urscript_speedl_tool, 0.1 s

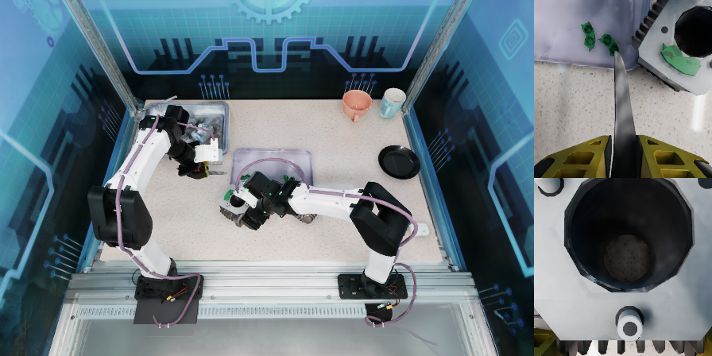R -54 894 394, -43 88 21, 48 2 87, 65. L -200 791 486, 37 93 6, 7 3 -100, 17. Camera 960, -1 86 50, 100 1 0

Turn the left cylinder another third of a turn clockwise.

speedl(in_tool([-0.012, -0.026, -0.002, -0.31, -0.01, 0.57]), a=5) # right
rq_move(128) # right
speedl(in_tool([0.000, 0.000, 0.000, 0.00, 0.00, 0.00]), a=5) # left
rq_move(255) # left
